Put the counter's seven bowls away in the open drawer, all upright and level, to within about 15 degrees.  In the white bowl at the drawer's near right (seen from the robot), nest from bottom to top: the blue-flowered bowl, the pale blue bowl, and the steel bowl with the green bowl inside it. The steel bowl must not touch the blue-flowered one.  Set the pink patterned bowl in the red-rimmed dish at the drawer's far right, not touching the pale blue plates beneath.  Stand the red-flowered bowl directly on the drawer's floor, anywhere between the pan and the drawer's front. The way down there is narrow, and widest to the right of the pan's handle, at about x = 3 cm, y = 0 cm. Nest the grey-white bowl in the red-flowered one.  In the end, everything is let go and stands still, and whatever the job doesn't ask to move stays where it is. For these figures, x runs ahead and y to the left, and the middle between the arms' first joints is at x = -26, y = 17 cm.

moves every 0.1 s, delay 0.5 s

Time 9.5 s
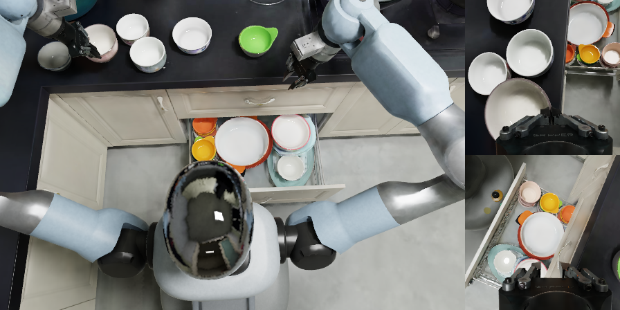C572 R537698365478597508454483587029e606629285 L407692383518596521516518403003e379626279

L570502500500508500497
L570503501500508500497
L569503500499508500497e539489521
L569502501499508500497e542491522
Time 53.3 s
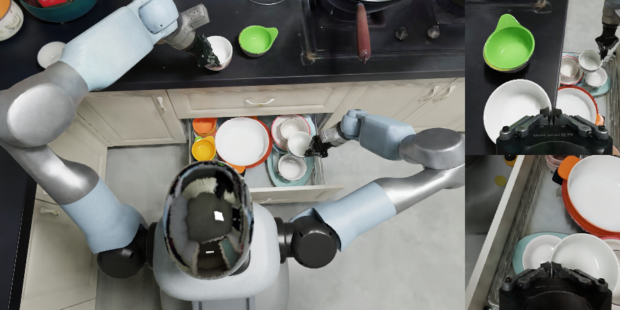C572 R572806345464593492470496595004e619665297 L491707387544588517522508403005e413615300

R499538484 L499501500500500500521
R502534494 L499501500499500500506
R502530501e493522513
R503528500e494522510 L498501501
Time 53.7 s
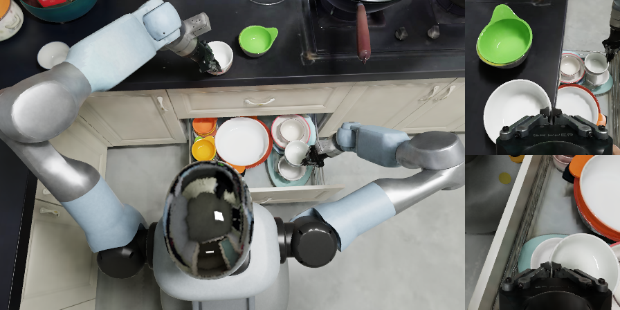C572 R570816336463593493470495595004e619669298 L491714387543589517522508403007e413617302

R503521500 L499502500
R502515501
R501508503500500499514
R501503503500499500511
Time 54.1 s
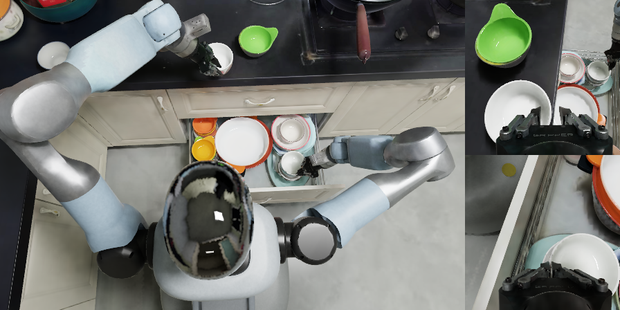C572 R568830331463593492470496595004e616677304 L491714387544588517522508403029e413617302

R501501503500500500508
R503501501
R502501499
R503501500
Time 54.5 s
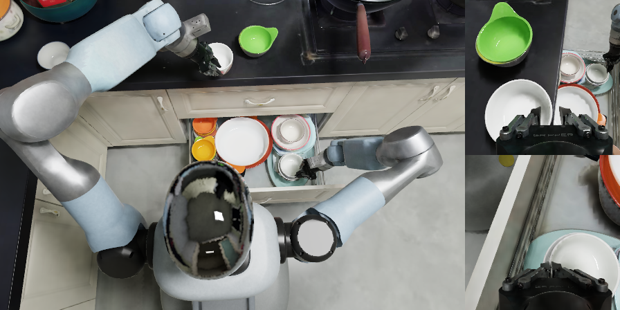C572 R569838331463593492470496595005e614683308 L491715387543589517522507403029e413617302

R502501500
R502501499
hold
hold
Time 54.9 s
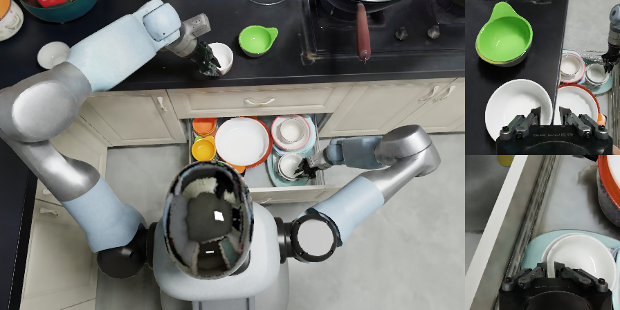C572 R568838332463593492469496595014e614683308 L491715387543589516522507403029e413617302

hold
R505490499 L495490498
R510479499 L490481496
R508460498501500500508 L474472497502500501500
R503447495501500500508 L460471496503501502500
R488437498501500501507 L445480496504502503500
R478433503e525486443 L437491496504503505500
R469432512e519495452 L433497495504503506500
R465434519502501503500 L434496496504503505500e467508477
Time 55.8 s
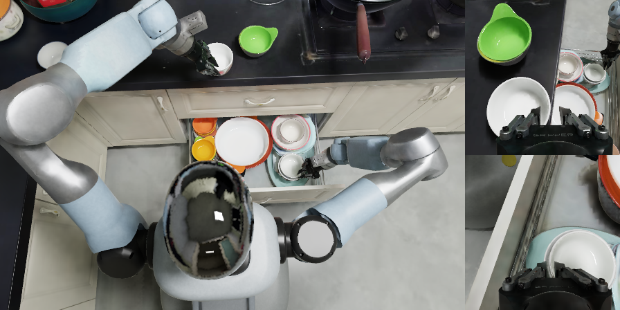C572 R572832331464593491470497595015e617680303 L487711386543589516521507403029e411616300

R463436525502500502500 L435495495504503505500e466511478
R464440525 L436495496504503504500
R465440526502499500500 L436494497505503505500
R466441525502500500500e493484509 L433495498505502505500
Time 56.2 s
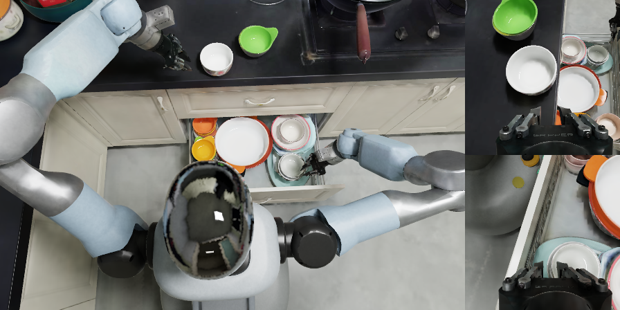C572 R570808329465593490470499595022e625670285 L464705385538591519517513402029e401615290

R466441525e492483511 L434495497504503505500e474515481
R466441525 L433496498504503505500e473518483
R467441526502500501500 L435496499505503505500
R468441527 L434496498505503505500
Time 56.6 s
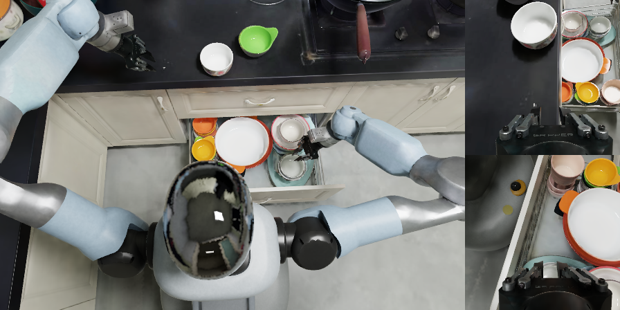C572 R556784338464593491471498596022e626666280 L437704384532592522510520403029e389618282

R469442527502501500505 L434496497505502505500
R469441527502501499505 L432497497505502505500
R468441527502500500505 L433497497505503505500
R467441528503500500500e475476519 L432497498505502505500
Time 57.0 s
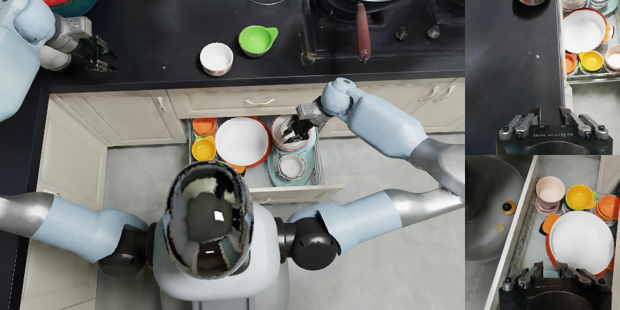C572 R543760348463593492472497596022e621657286 L409704384525593526503526404029e380624276

R465445531 L437497498504502505500
R460447531502502501500 L441498498504502505500
R458454534 L456499498503501503500
R455458536502502500500 L470499499502500502500
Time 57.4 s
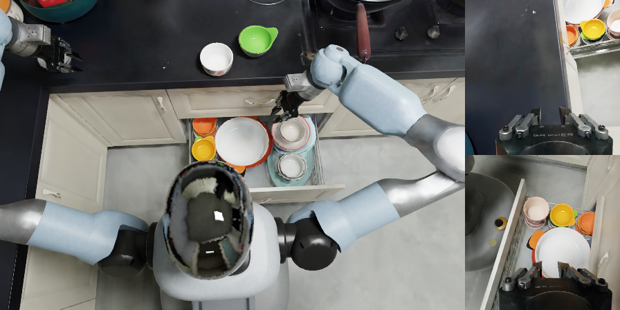C572 R530737357463593493473497596026e613646294 L382703384519593531495532406029e373629271

R454468537 L486499500
R454474536501502501500 L496500500
R466485529501503501500
R476490521
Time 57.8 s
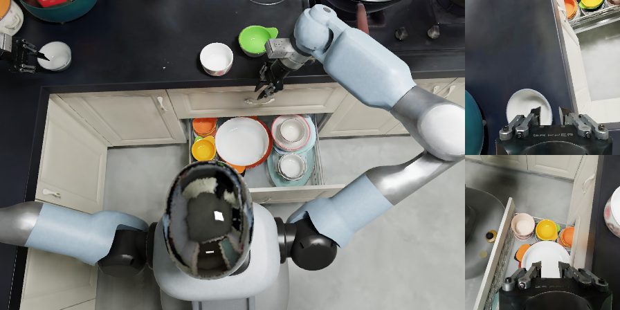C572 R515716369463593495474495596028e600636303 L358703384514592536489537408029e369633270

R489496511e485494504
R496498504e492495500
R502499502
R500498501
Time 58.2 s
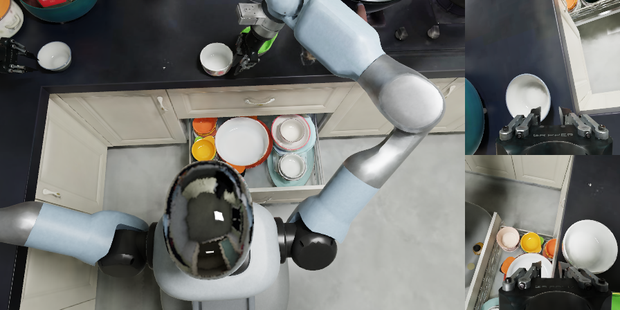C572 R497704383463593497476494597028e583630314 L352702384512592537489538408029e368635270

hold
hold
R496507500 L501508504
R492515500 L502517507
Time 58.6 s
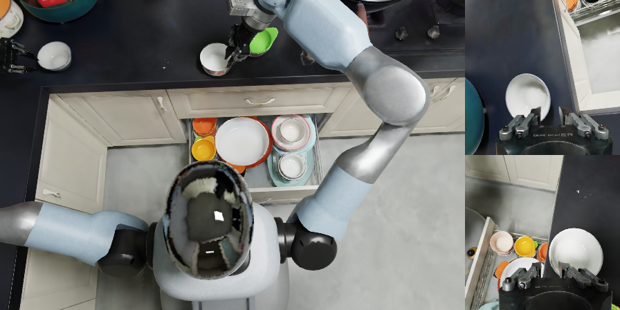C572 R493703387462593498478493597028e577629317 L352702384512592537489538408029e368635270

R489525496 L504527508
R487528496 L505529509
R488526495 L505527508
R490521496 L504523507
R494511497499500500472 L502512504499501500470
R497504497499500500472e496497500 L501504501499501500470
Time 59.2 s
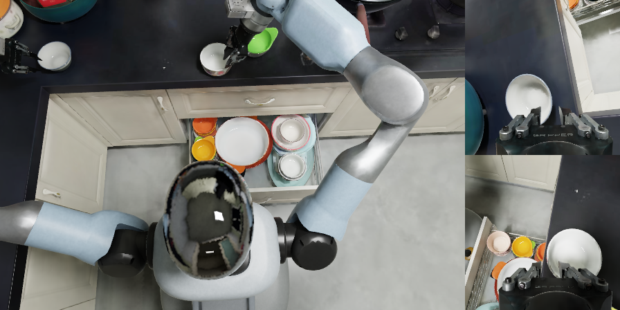C572 R492706388462593499478492597028e577630317 L353706386512592538489539409029e368635271

R499501498500500500482e497496498 L500499501500500500481
hold
hold
hold
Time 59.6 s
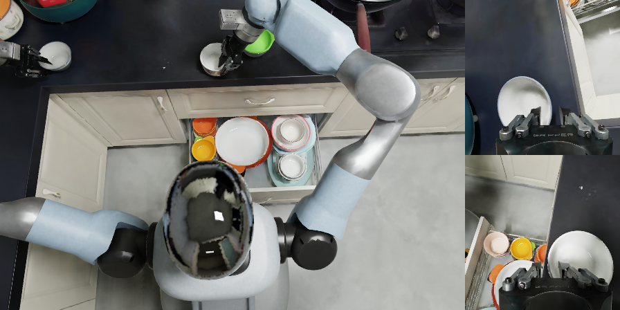C572 R488715387462593499478493597023e576632320 L354716389513592537488538408024e368637275

R500490500 L501489500
R500479500 L501479500
R499472503 L499471503
R498472503 L499469504
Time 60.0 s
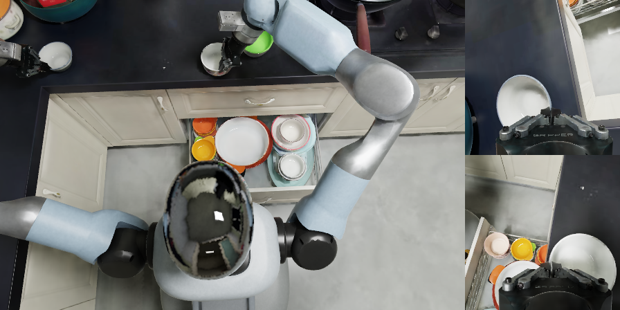C572 R487715387462593498478493597005e575631320 L354716389513592537488538408002e368637275

R498483502 L499480503
R498492502 L499490503
R499497501 L500496502
R499498501 L500496502
R499498501 L500497502
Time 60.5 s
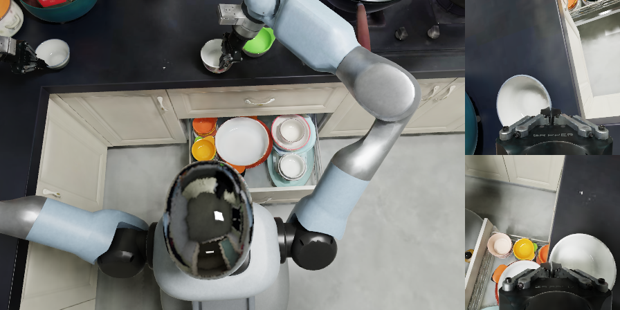C572 R488709386463593497477494597005e574630319 L355710388513593535488537408002e369636276

L500498501
hold
hold
hold
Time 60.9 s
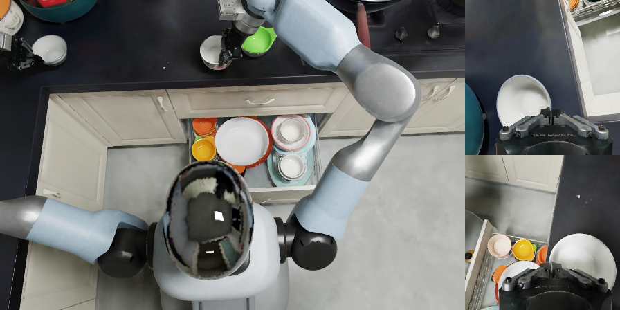C572 R487706386463593498478493597005e574629318 L355707389513592536488537408002e370635276

hold
R502499489 L511500501
R504499478500499500496 L521500501
R507498458500497500496 L540500501500502500498
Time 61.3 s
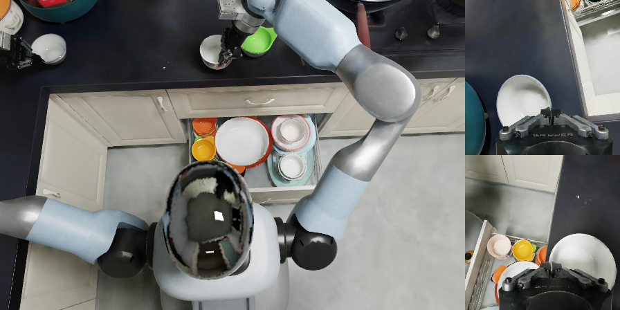C572 R487705386462593498478493597005e574628317 L355706389513592536488538408002e370635275

R509499445500496500496 L553501500500503500498
R512502435499495500496 L564502500499504500498
R515508431499494499496e532493466 L568502500499504500498
R521524439499492499496e532501472 L569501501500504500498e506492500
R527539449500490499496 L569501500500504500498e506494503
R532553464499490499496 L570502500500504500498
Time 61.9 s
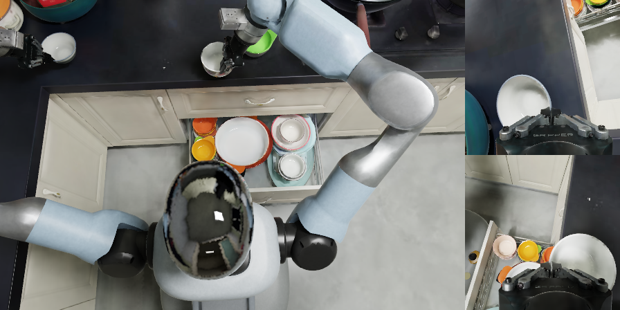C572 R489704376462593499477492597005e580626312 L366706390513592537488539409002e371632274

R531558473499490499496 L570503500499504500498
R531562479498490500496 L568504500499504501498
R530562479498490500496 L567505501499503501498e513494518
R530562480498491500496 L568504500499503500498e513496521
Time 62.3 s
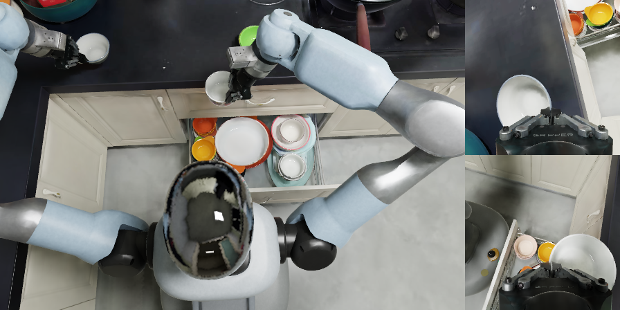C572 R495709353462593496468492595005e593626300 L392706389515592537485539409002e375627273

R530561479498490500496e520533503 L569505500499504499498
R530561479498490500496e519535503 L567504501499504500498
R529560479497491500496 L566505501499503501498
R530560479497491500496 L566505501500503501498
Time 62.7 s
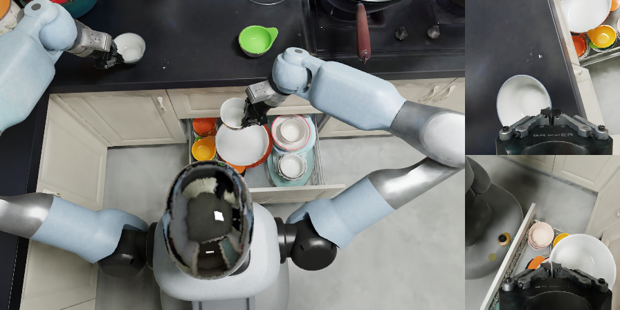C572 R507732344464593491455491589005e604635298 L419706389516592536481539410002e381623277

R530560480498491500496 L567505501500504500498e524500529
R530560480498491500496 L561504501499503500498e522503529
R531560480498491500496e508530504 L557503502499503500498
R532560481498491500496e507531505 L542502503
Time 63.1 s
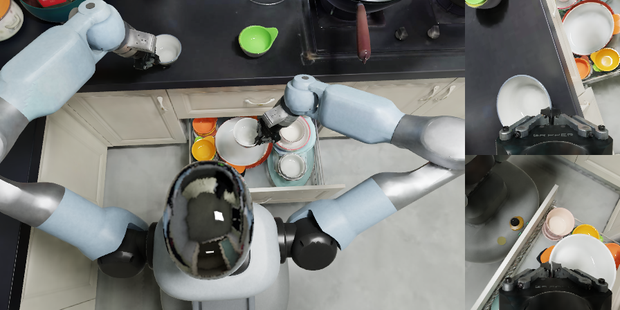C572 R519756337466593486443491582005e611647299 L447706389518592535478539410002e389620285

R530559481498492500496 L528502502
R529556482498492500496 L511501502
R528552482498492500496 L504501501
R521538487498495499496 L498501502
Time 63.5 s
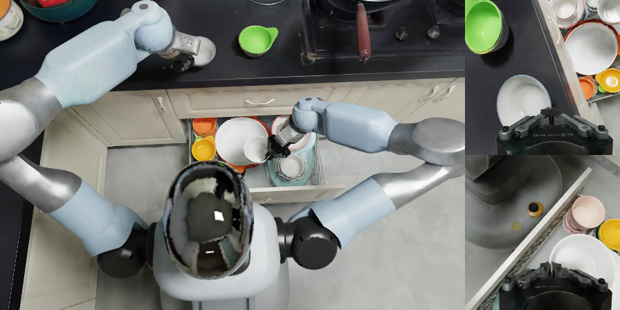C572 R531780331469593481432492573005e614657301 L473707388518592534474538411002e400618295

R515527489498497499496 L499501501
R506513494e502510500
R503505494e503507497
R499501497
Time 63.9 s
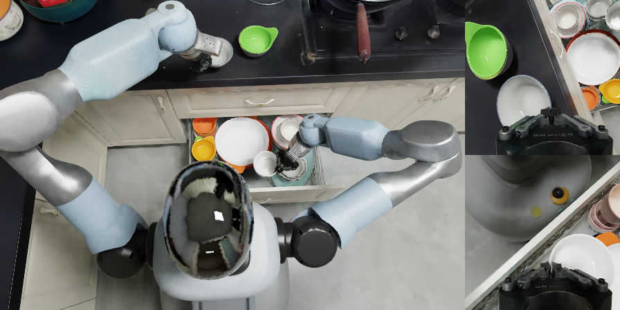C572 R542803325471593477423492564005e615667304 L483708388519592534472538412002e407617299

R500501497
R500501497
R500500497
R500500498
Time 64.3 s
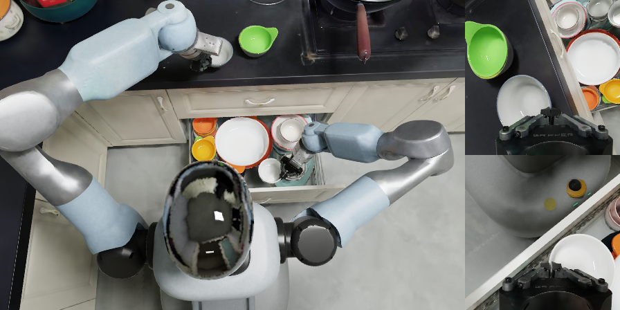C572 R547812322473593475421493561005e614672306 L483708388519592534472538412002e407617299

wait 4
R500510499 L499510500
R500521499 L499519500
R501536500 L499522498
R501547501 L499518498
R501550500 L500510499500501500528
R499549501e482535518 L499504499500500500528
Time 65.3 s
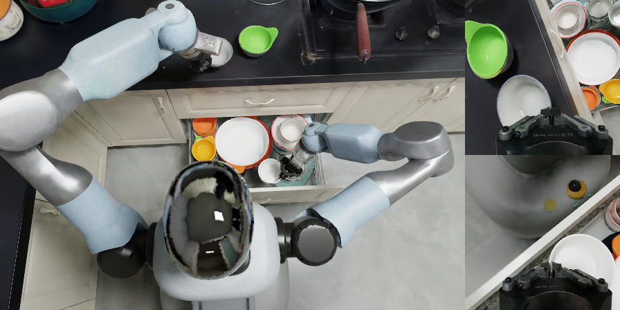C572 R547812321472593474421493560005e614673306 L483708389519592534473538412002e407618300

R490540503e481530517 L500501499500500500522
R483531504 L500501499500500500507
R479527504 Le504496497
R481528503 L500501498e505495497
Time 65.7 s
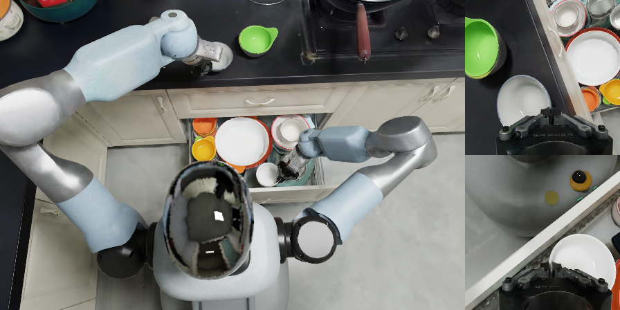C572 R546827321472592474420493560005e609681313 L483715389519592534473538412005e407619302

R489529502e474519515
R497530502e475517514
R504525501
R504519501
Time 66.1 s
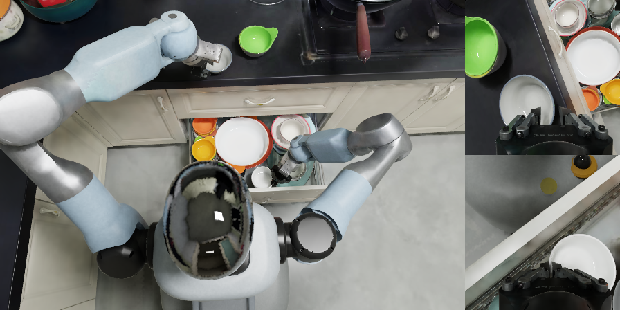C572 R541842321472592474420493560005e601692321 L483715389519592534473538412029e407619302

R502509502501500500516
R500503502501500500516e493499505
R500500502500500500513e494497505
R501500501
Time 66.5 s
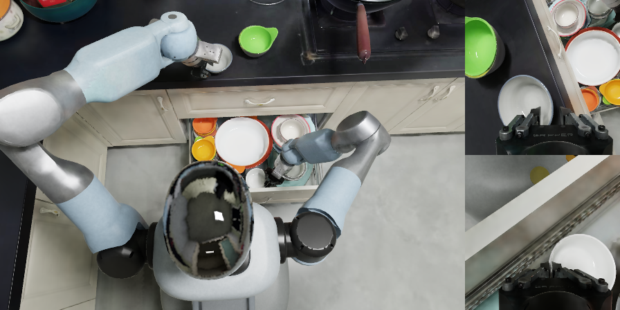C572 R536853322472592474421493560005e593700327 L482715389519592534473538412029e407619301

R502501502
R502501502
R502501502
hold
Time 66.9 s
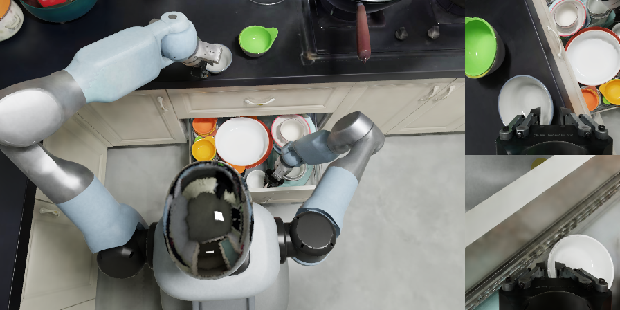C572 R537856321472592474421493560017e590702328 L482715389519592534473538412029e408618301

hold
hold
hold
R503490502500500500505 L498490496
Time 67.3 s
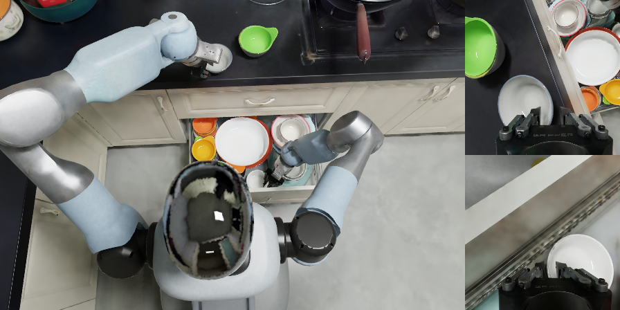C572 R537856322472592474420493560019e590702328 L482715389519592534473538412029e408618301

R506480505500500500505 L496479492
R510462507500500500507 L481467490
R512450506500500500505e520455493 L468461489
R510439506e525449486 L448465492
R508434504 L438473493
